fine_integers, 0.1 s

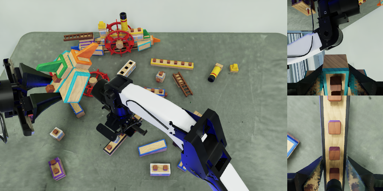R 314 54 44, -1 -2 -100, 61 80 -2, 31. L 250 163 369, 48 -76 -43, 87 48 13, 31. Camera -7 -8 715, 57 0 -82, 1 -100 0
31373,5396,4423,10034,29766,-399,3124,25044,16338,36896,11214,17250,-5416,3138

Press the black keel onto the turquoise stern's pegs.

28911,7257,4303,5099,30804,-132,0,25056,16496,36588,11158,17414,-5433,0
